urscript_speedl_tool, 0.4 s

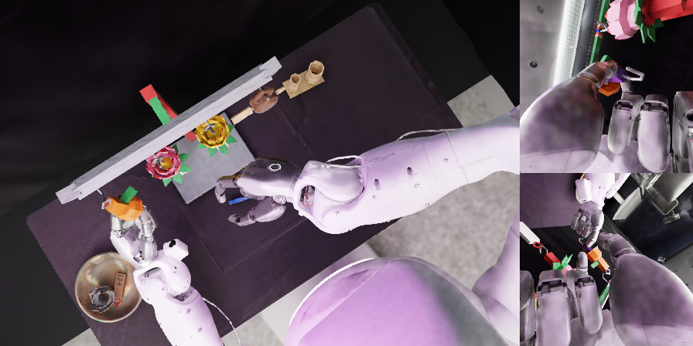R -58 724 -11, -59 67 -44, 50 -12 -86, 30, tips -52 -74 196, -47 -112 196, -27 -77 97, -7 -80 91, 11 -88 81. L -252 768 -10, 36 -54 76, -80 24 55, 12, tips -45 84 190, -45 105 190, -27 77 97, -6 80 92, 12 87 83. Camera 1045, 0 100 8, 100 0 0

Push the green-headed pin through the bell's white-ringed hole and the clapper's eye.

speedl(in_tool([0.000, 0.000, 0.000, 0.00, 0.00, 0.00]), a=5) # right
rq_move(169) # right
set_thumb([0.000, 0.000, 0.000]) # right
set_index([0.000, 0.000, 0.000]) # right
set_middle([0.000, 0.000, 0.000]) # right
set_ring([0.000, 0.000, 0.000]) # right
set_little([0.000, 0.000, 0.000]) # right
speedl(in_tool([0.008, 0.016, 0.002, 0.00, 0.00, 0.00]), a=5) # left
rq_move(255) # left
set_thumb([0.000, 0.000, 0.000]) # left
set_index([0.000, 0.000, 0.000]) # left
set_middle([0.000, 0.000, 0.000]) # left
set_ring([0.000, 0.000, 0.000]) # left
set_little([0.000, 0.000, 0.000]) # left
